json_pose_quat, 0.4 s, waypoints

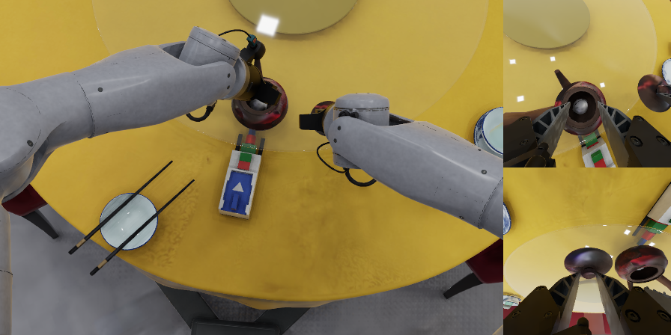R 512 -172 138, 50 5 -87, -11 99 0, 23. L 558 -29 131, 36 -31 -88, -48 -87 11, 43. Camera 130 -48 940, 31 3 -95, 8 -100 0
{"right": {"position": [0.512, -0.172, 0.138], "rotation": [0.260, -0.052, 0.964, 0.012], "gripper": 0.023}, "left": {"position": [0.558, -0.029, 0.131], "rotation": [0.109, 0.942, -0.230, 0.219], "gripper": 0.043}}

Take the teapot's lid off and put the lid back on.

{"right": {"gripper": 0.011}, "left": {"position": [0.560, -0.028, 0.152], "rotation": [0.108, 0.942, -0.230, 0.221]}}
